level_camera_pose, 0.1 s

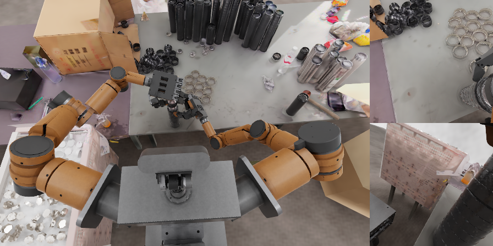R -79 1059 630, -93 26 -25, 17 -29 -94, 58, tips -92 -70 152, -116 -139 152, -83 -148 152, -37 -90 43, -19 -109 35. L -89 970 630, -3 98 21, 92 -5 38, 45, tips -94 75 148, -107 128 147, -74 137 149, -37 91 43, -18 109 35. Camera 1251, -2 89 45, 100 2 0
R480765407407526475517471406058t500500500i500500500m500500500r500500500l500500500 L478743408497598521592495538045t500500500i500500500m500500500r500500500l500500500

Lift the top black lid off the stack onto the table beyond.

R481765407407527475517471406063i499498501m495494500 L478742408497598521592495538043r500500499
